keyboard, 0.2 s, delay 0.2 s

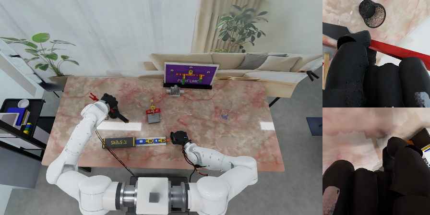R 61 1306 409, -84 54 -7, 1 -11 -99, 0, tips 14 -152 178, 16 -145 171, -26 -133 97, -14 -131 88, 7 -125 77. L -305 1033 515, -24 97 -2, 11 5 99, 7, tips -31 140 188, -29 142 179, -41 124 94, -31 125 85, -12 122 85. Camera 1326, 0 89 45, 100 0 0

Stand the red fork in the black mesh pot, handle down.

L> a37 f2 w32 i1 q2 j4 x7
